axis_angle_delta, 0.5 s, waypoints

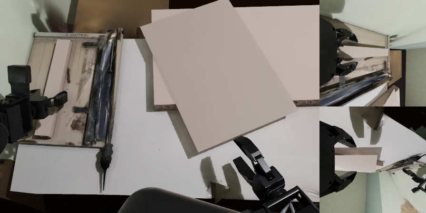R 317 -168 88, 78 45 -44, 39 20 90, 65. L 476 400 35, 64 -1 -77, -2 -100 0, 45. Camera 145 35 838, 35 2 -94, 5 -100 0

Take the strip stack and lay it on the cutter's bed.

right position: -0.1 0.2 -0.6; rotation: 0.23 -0.97 -0.03 1.3; gripper: 6.6
left position: 0.2 0.3 -0.7; rotation: -0.84 0.00 0.55 0.1; gripper: 3.0
